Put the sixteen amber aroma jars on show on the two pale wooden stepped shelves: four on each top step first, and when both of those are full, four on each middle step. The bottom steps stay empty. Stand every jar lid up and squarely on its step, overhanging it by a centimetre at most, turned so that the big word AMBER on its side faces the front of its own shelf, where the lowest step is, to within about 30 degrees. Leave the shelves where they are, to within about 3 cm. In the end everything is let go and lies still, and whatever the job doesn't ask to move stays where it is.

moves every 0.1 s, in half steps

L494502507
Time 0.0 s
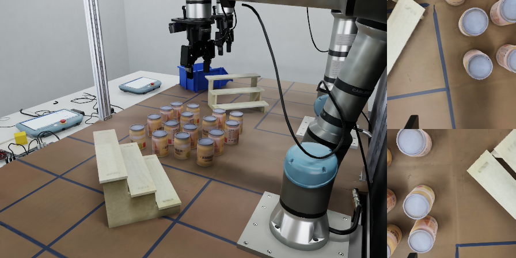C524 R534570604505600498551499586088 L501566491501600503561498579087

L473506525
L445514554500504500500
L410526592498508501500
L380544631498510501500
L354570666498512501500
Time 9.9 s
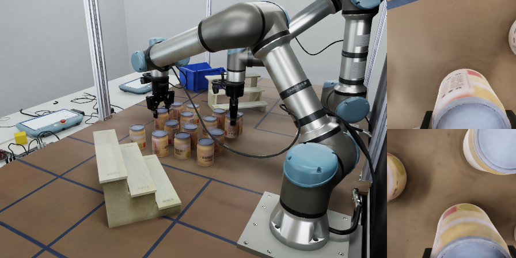C524 R540627546501600500515500599065 L462627561500600500569500573064

R499390503500558500490 L499394498500470500490
R505390519500562500490 L499394496499468498490
R511394536500564500490 L498396494499466498490
R519404559500566500490 L492408484499466498490
R526414576501566502490 L488418473500466500490
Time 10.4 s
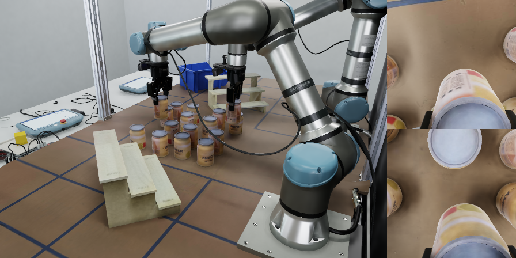C524 R541612550501600500545500589065 L462612561500600500556500583064

R529422585501566502490 L478426453500466500490
R531426591501566502490 L470430436500466500490
R531428595501564502490 L465432421500466500490
R531430597501564502490 L461434412500466500490
R531430597500564500490 L460436408500466500490
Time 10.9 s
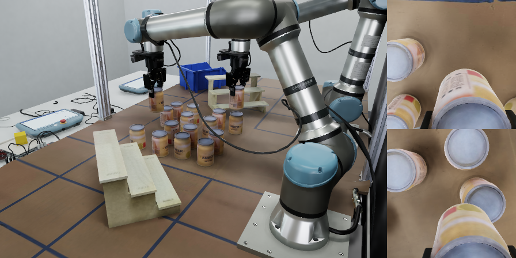C524 R545601563501600500572500569065 L458601552500600500540500592064

R531430597500566500490 L459436406500466500490
R533430596500566500490 L459436404499466498490
R533430596501566502490 L459436404499466498490
R532434593501566502490 L461438406499466498490
R530436589501564502490 L463442409499466498490
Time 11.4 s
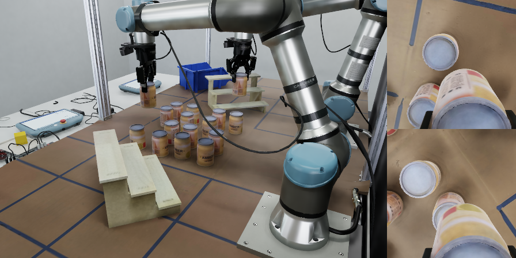C524 R550591578501600500591499541065 L451591538500600500524500597064

R526444578501560502490 L467450421500468500490
R523450568500556500490 L471456432500470500490
R517462551500544500490 L479468448500476500490
R512470538500534500490 L484476461500482500490
R509480524501522502490 L490486474500488500490
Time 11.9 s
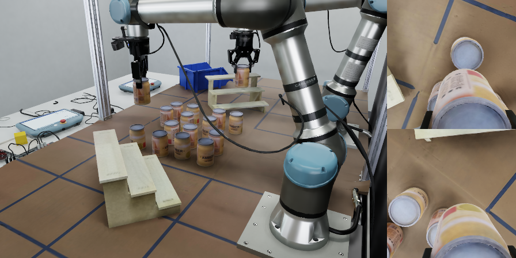C524 R553585587501600500599499516065 L448584529500600500510500599064

R506488515501514502490 L494492483499492498490
R503492508501508502490 L496498489
R501494504 L497500492
R501496502 L499500496
hold
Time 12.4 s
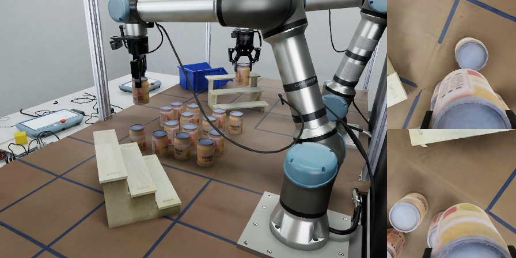C524 R554584588500600500599500511065 L447584527500600500507500600064

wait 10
L481502471
L434506396
L387514296
L396510310
L382514247
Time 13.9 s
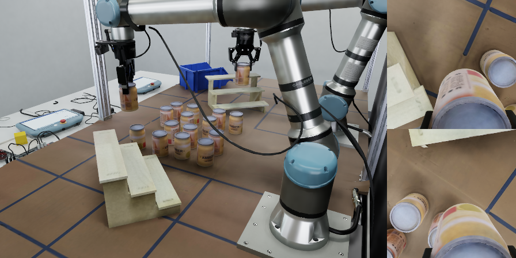C524 R554584589500600500599500511065 L437585510501600500507500600064

L416510305
L418514277
L436512302
L455508348
L474504399
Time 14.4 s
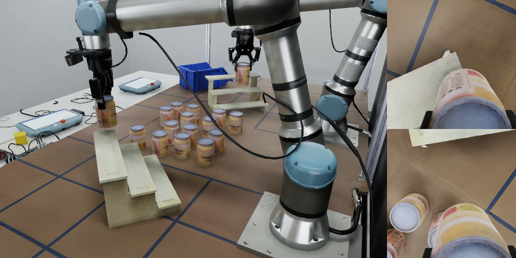C524 R554584589500600500599500511065 L425588481501600500507500600064

L488502443
L494500472
L498498488
hold
L501498504
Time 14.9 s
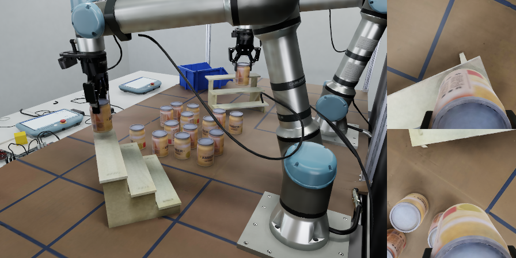C524 R554584589500600500599500511065 L424588474501600500507500600064

L503498508
L503498508
L503498508
L503498508
L503498508
L501498508
L500498506
hold
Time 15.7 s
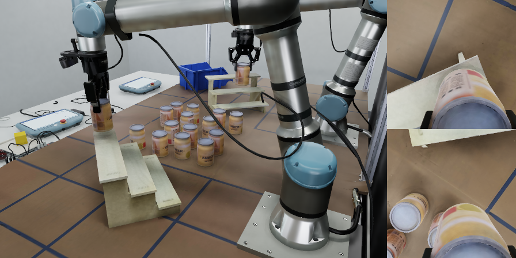C524 R554584589500600500599500511065 L424588475500600500507500600064

hold
hold
R498500513500506500490
R495500551500520500490
R495502608500542500490
R501502677500568500490
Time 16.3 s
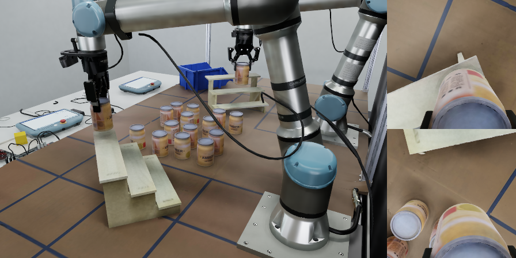C524 R553584594500600500600500504065 L424587475500600500507500600064

R516506741500594500490
R517504704500580500490
R541508740500592500490
R570510766500602500490
R565508717500584500490
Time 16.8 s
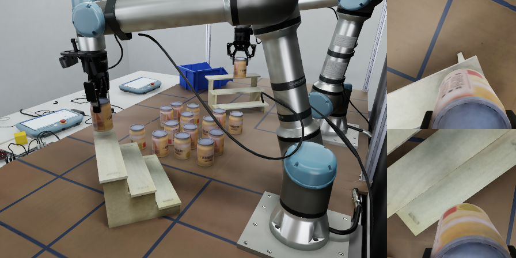C524 R557585628501600500591499459065 L424588475501600500507500600064

R592510739500594500490
R617512743501598502490
R598510692501578502490
R614512690501578502490
R614510665500570500490
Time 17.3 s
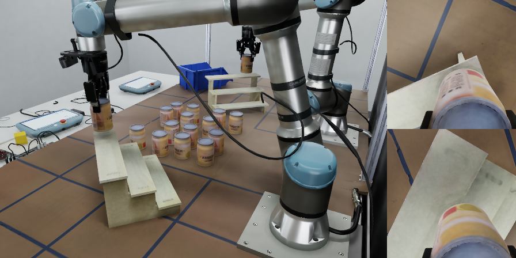C524 R572587660500600500564500423065 L424588475501600500507500600064

R599510636500558500490
R574506597500540500490
R547504559500526500490
R524502532500514500490
R513500517500506500490
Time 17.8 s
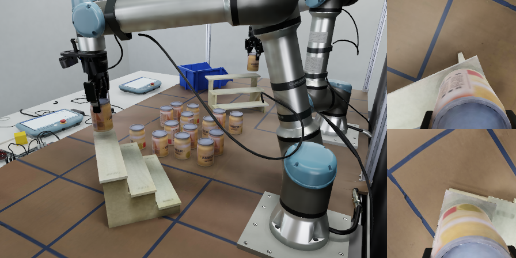C524 R582588674500600500547500412065 L424588475501600500507500600064

R505500509
R502498506
R501500504
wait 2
R503504501 L499506498
R503510501 L499510498
R503514501 L499516498
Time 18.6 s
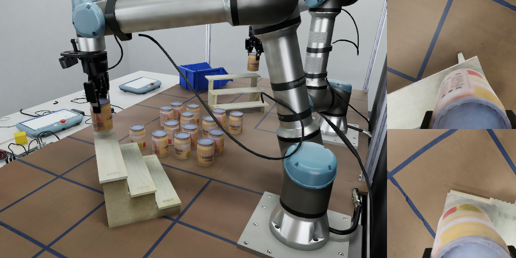C524 R582588674500600500547500412065 L424588475500600500507500600064

R504520501 L499518496
R504522499 L499522496
R502524499 L499524496
R502524499 L499524498
R502522499 L499522498
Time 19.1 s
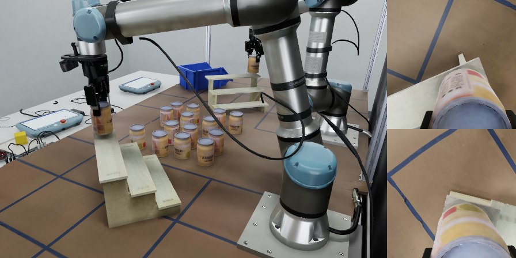C524 R583591674500600500547500412065 L424591475500600500507500600064

R502518499 L500518500
R502514499 L500516500
R500510500500500500514 L500512500500500500514
R500506500500500500510 L500510500500500500510
R500504500500500500510 L500508500500500500510
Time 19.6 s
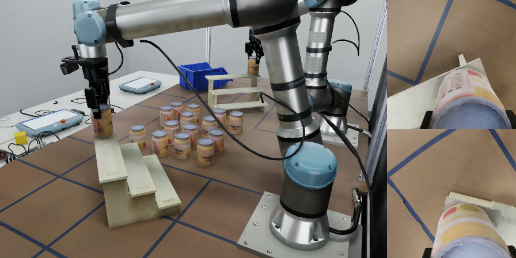C524 R583593674500600500547500412067 L424592475500600500507500600065

R500502500500500500510 L500504500500500500510
R500492500500500500506 L500494500500500500507
R500482500 L500484500
R499460498 L502460499
R497436497 L503436501
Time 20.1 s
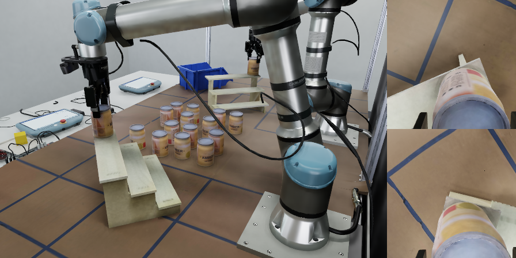C524 R583591674500600500547500412075 L424591475500600500507500600074

R478416480500490500500 L527416509500508500504
R458404462500482500500 L552406519500516500505
R446410452500472500508 L567412525500528500509
R442422447500464500508 L576422528500536500509
R451440454500466500513 L564442523500536500510
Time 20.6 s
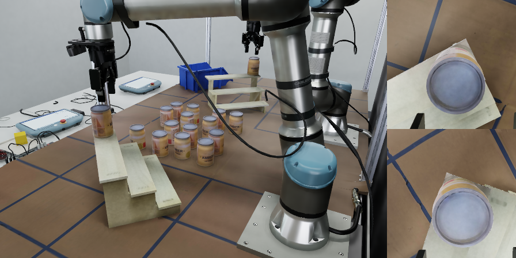C524 R577579669500600499555499417079 L430579477500600500516500599080

R461456463501470502513 L552458519500532500509
R474470475501478502505 L536474512500522500505
R484482487501486502505 L522484507500514500500
R491488493500492500500 L514492503500508500500
R496492495 L507496502
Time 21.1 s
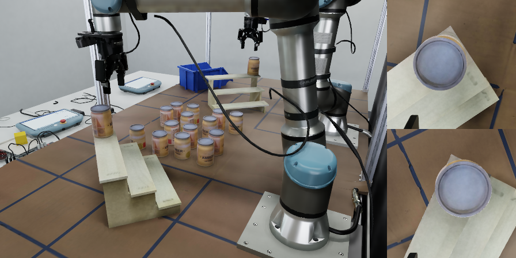C524 R573575666500600499564500423088 L435575479500600500527500596087

R497494497 L504498501
R499496498
hold
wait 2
L516510520499504498500
L552542566499518498500
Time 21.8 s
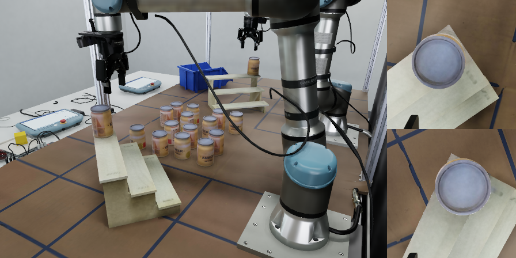C524 R573575666500600499564499424088 L436575480500600500529500596087

L613588627500536500500
L689638684500558500500
L669622660500552500500
L633592618500540500500
L683614627500550500500
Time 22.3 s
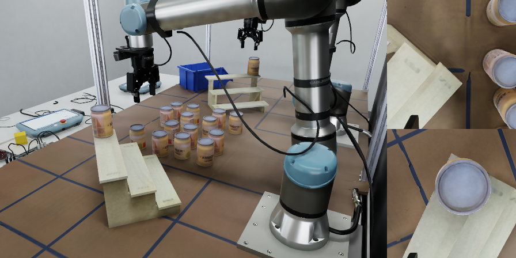C524 R573574666500600499565499424088 L457590501501600500549500587087

L750644636500562500500
L721626615500554500500
L673596582501542502500
L710608572501548502500
L743622560501556502500
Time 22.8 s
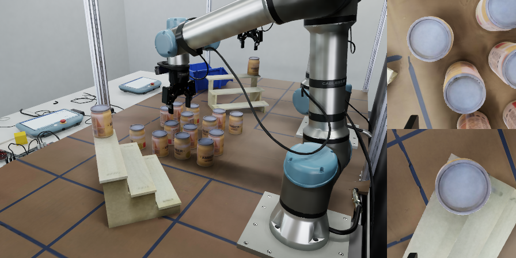C524 R573574666500600499565499424088 L487607517500600500570500571087

L709602547500548500500
L716604532500548500500
L674582515500538500500
L624558508500528500500
L578536503500518500500
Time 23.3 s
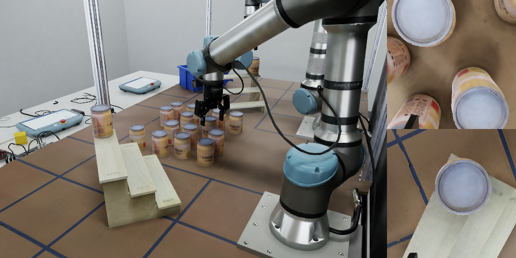C524 R573574666500600499565499424088 L517621522500600500584500553087

L540520500500510500500
L519510499
L508504499
hold
hold
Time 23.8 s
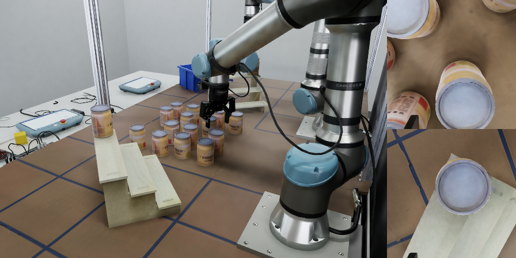C524 R573574666500600499565500424088 L520623521500600500586500551087

R486506497500496500500
R446524486500480500500
R388552467500458500500
R320586434500434500500
R260620392500410500500
R299602403500424500500
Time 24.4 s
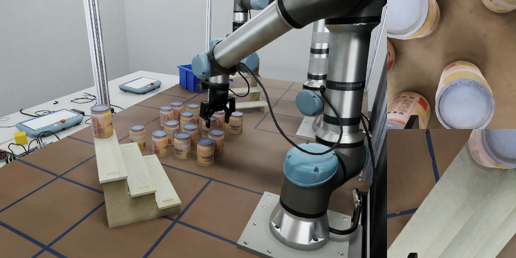C524 R554584659500600499581499441088 L520623521500600500586500551087

R270624361501412502500
R332592389501434502500
R303616340501420502500
R353590373500438500500
R328616320500424500500
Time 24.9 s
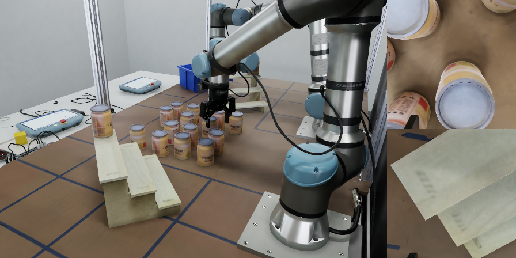C524 R526600640500600499597500477088 L520623521500600500586500551087

R372588359500442500500
R356608316500430500500
R359618290502424499500
R389596325502438499500
R402594325500442500500
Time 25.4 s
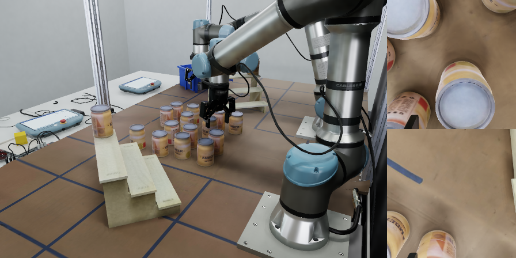C524 R505616613500600500599500512088 L520623521500600500586500551087

R428574362500454500500
R452552403500468500500
R471532438500480500500
R483516466501490502500
R492508484
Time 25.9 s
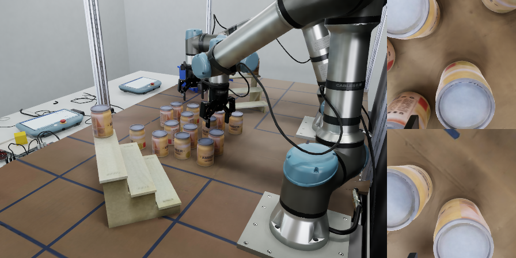C524 R498623599500600500596500527088 L520623521500600500586500551087

R495502491
R499502496
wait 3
R499512498 L498512501
R499522498 L498522501
R499532498 L498532501
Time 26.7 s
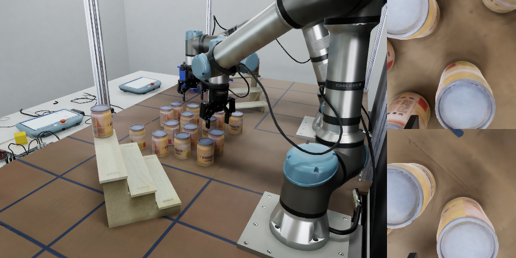C524 R498624598500600500596500528088 L520624522500600500586500551087

R501540497 L498540501
R501544497499500498495 L498542501500500500495
R502546499499500498495 L498544501500500500495
R500546500499500498494 L498546501500500500494
R500546500 L498546501
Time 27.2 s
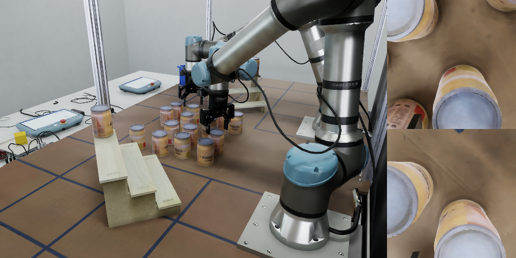C524 R498630598500600500596500528083 L520630522500600500586500551082

R500542500 L500542500
R500538500 L500538500
R500532500 L500532500
R500526500 L500526500
R500516500 L500516500
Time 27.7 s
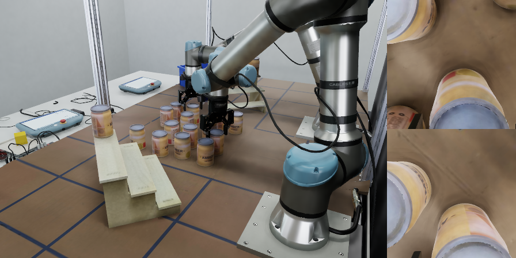C524 R498636598500600500596500528082 L520636522500600500586500551081

R500508500 L499506498
R500500500500500500460 L499500498501500502460
R500494500500500500460 L497494499501500502460
R500492500500500500460 L498490501501500502460
R500488500 L498486501
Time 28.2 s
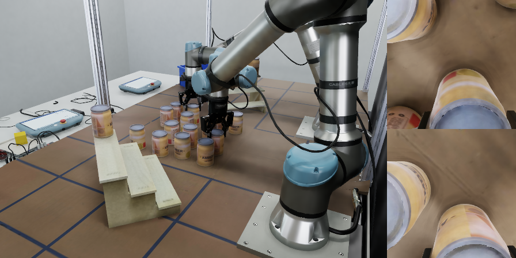C524 R498636598500600500596500528065 L520636521500600500586500551066

R500484500500500500460 L498484501500500500460
R498482501501500502460 L501482502500500500460
R498474501501500502460 L499476503500500500460
R498468501 L501470502500500500460
R499448503500492500490 L501452502
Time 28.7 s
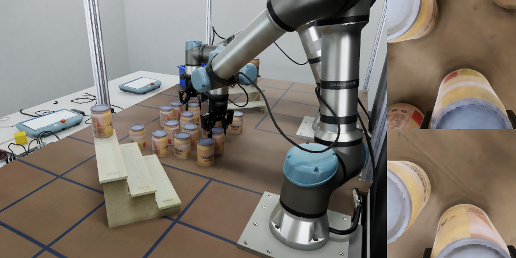C524 R498634598500600500596500528065 L520633521500600499586500551064

R501430504500484500490 L501434502
R519414523500466500490 L498418501
R534402541500454500490 L498406501502498499490
R558398566501444502490 L497400499
R574398586501438502490 L494398496
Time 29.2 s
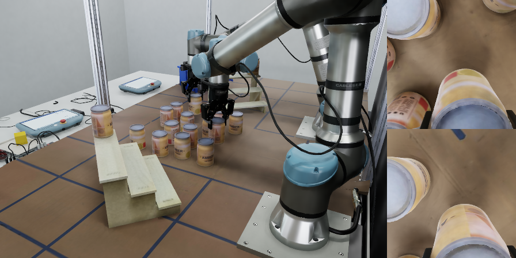C524 R501622602500600500589500545065 L520622521500600499586500551064

R587398598501434502490 L474400482501496502490
R598402605500432500490 L453400466
R601402608500432500490 L429400447
R602402610500430500490 L409400431501496502490
R604402609500430500490 L396400419
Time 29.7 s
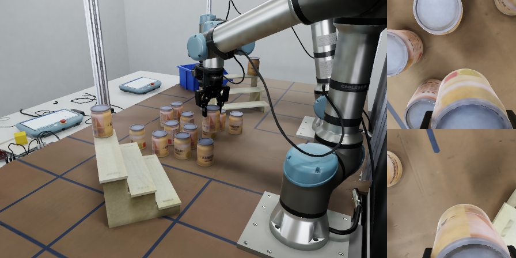C524 R515607618500600500568500573065 L513607516500600499585500552064

R604402609500430500490 L387400413
R604402609500432500490 L383402408
R604402609500432500490 L383402407500496500490
R603398612500432500490 L383402407
R603398612500432500490 L381402407
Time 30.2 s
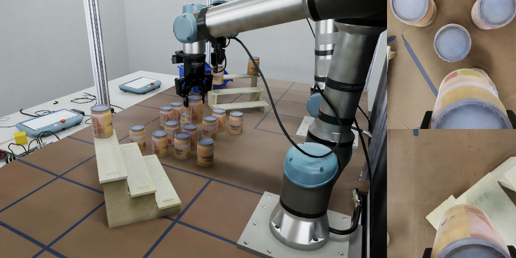C524 R531593634500600500538500593065 L496593503500600500584500554064

R599402607500432500490 L386404410
R595406602501430502490 L389408413
R584418589501436502490 L404418424500498500490
R573428578501440502490 L416428433
R555444558500454500490 L436446449
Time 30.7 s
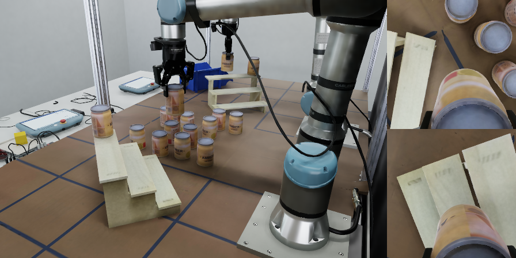C524 R544581648500600500504500600065 L480580491500600499584500554064

R542456544500464500490 L452460462
R527470528500476500490 L470476475
R517480517500486500490 L482486485
R508488510500492500490 L491492493
R504492505 L494496496
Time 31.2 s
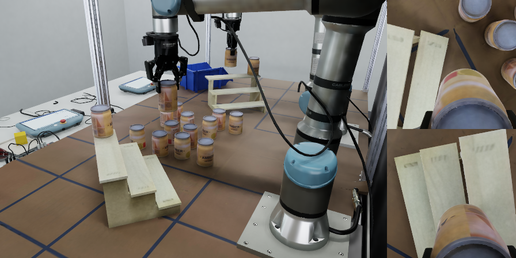C524 R548577652500600499492501600065 L476576487500600499584500555064

R501494504 L497498497
R501494504
R501496502
R501496502
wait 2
L452510475
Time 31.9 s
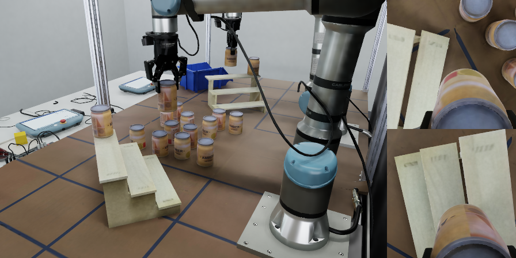C524 R548576653500600499491501600065 L475576487500600499584500555064

L354538409
L263566329
L284562341
L336550371
L365546377
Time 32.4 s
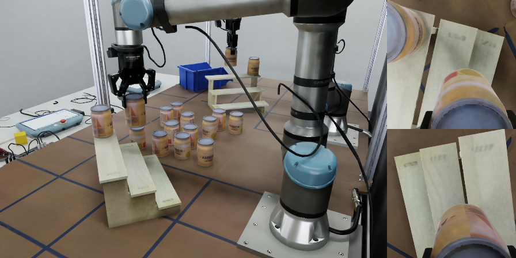C524 R548576653500600499491501600065 L450583469500600499584500555064

L414530416
L442520440
L466512466
L483506483
L491504493
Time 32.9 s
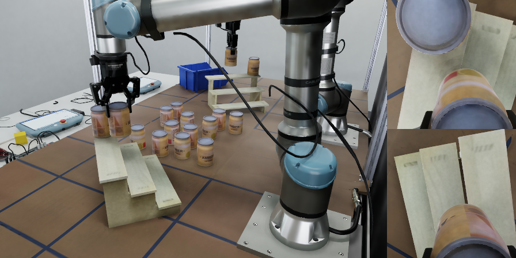C524 R548576653500600499491501600065 L441586460500600499584500555064

L495502498
hold
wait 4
R507506506500498500490 L497500499
R513512512500494500490 L493502498
R518516519500490500490 L488502496
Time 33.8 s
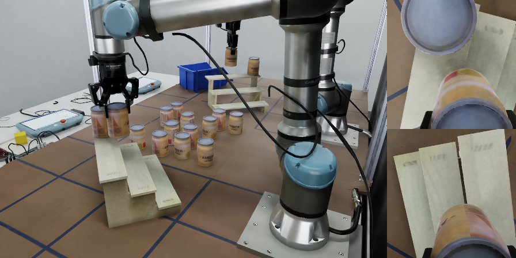C524 R548577653500600499490501600065 L440587460500600499584500555064

R522520524500484500490 L485504495
R525522527500482500490 L483504494
R525524527500478500490 L482506492
R526524529500478500490 L482506492
R525524527500476500490 L482506492
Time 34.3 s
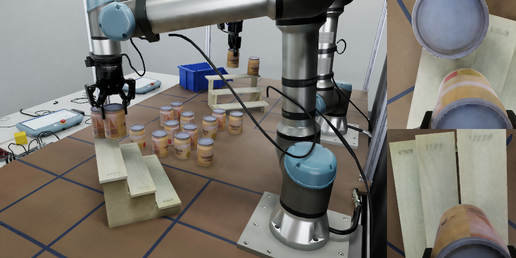C524 R552580657500600500481500598065 L438587459500600499584500555064

R526524529500476500490 L482506492
R526524529500476500490 L482504492
R526526529500478500490 L482504492
R526526529500480500490 L480504492
R525526527500484500490 L480506492
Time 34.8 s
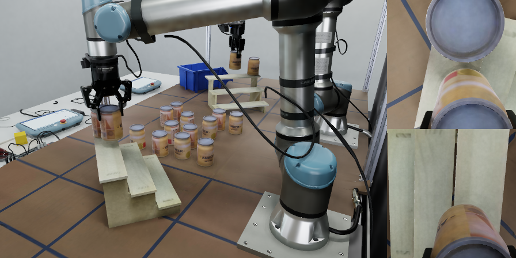C524 R556583661500600500470500595065 L435588458500600499584500555064

R525526527500488500490 L480506492
R527526526500492500490 L481506494
R527528528 L483506494
R526528529 L483506494
R526528529 L482506492
